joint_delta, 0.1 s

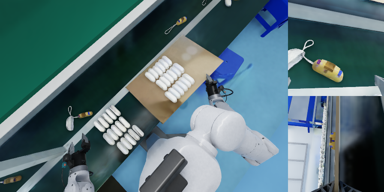R joints 30 73 -65 -80 133 2 45, 78 -585 71, 78 -60 -15, -19 1 -98, 3. L joints 143 -34 -110 -130 -72 16 8, 367 250 189, 80 -31 -52, -17 -94 30, 83. Camera 164 -44 927, 15 -16 -98, -73 -69 0

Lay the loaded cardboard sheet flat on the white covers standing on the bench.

R500500500500500500500497 L396482623524455487514500
